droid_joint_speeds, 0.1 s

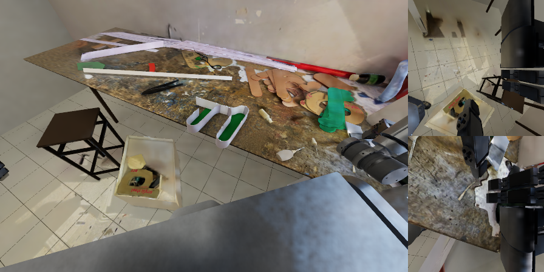R joints 3 25 97 132 46 -122 18, 131 -750 84, 8 -5 -100, 83 56 5, 31, tips -108 -51 142, -111 -81 143, -90 -99 144, -52 -80 42, -35 -101 41. L joints -130 2 -41 129 2 -72 96, 404 672 101, -5 10 -99, 29 96 8, 84, tips -107 40 152, -145 128 148, -122 149 150, -47 84 40, -29 104 41. Torso joints 93. Base. Head -14 52. Camera 34 -16 565, 59 -15 -79, -25 -97 0

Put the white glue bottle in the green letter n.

[-0.47, 0.37, 0.37, 0.03, 0.70, -0.11, 0.44, 0.82, 0.000, 0.000, 0.000, 0.000, 0.000, 0.000, 0.000, 0.000, 0.000, 0.000, 0.000, 0.000, 0.000, 0.000, 0.000, 0.00, 0.00, 0.00, 0.00, 0.00, 0.00, 0.00, 0.52, 0.000, 0.000, 0.000, 0.000, 0.000, 0.000, 0.000, 0.000, 0.000, 0.000, 0.000, 0.000, 0.000, 0.000, 0.000, 0.000, 0.000, 0.000, 0.00, 0.00, 0.00]
